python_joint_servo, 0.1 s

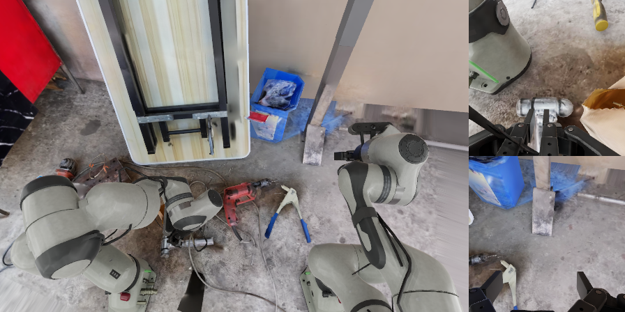R joints -3 -63 -8 -161 -3 126 -9, 347 -436 394, 48 0 -88, 2 -100 1, 88. L joints -30 -7 -29 -160 6 117 -156, 132 237 92, -18 59 -78, 98 10 -16, 14. Camera -159 -46 1240, 51 2 -86, 1 -100 -1
right.servo_j([-0.052, -1.108, -0.135, -2.812, -0.049, 2.191, -0.164])
right.gripper.move(0.088)
left.servo_j([-0.518, -0.115, -0.512, -2.799, 0.105, 2.050, -2.720])
left.gripper.move(0.014)

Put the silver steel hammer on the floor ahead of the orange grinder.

left.servo_j([-0.525, -0.183, -0.496, -2.869, 0.025, 2.162, -2.642])
left.gripper.move(0.040)
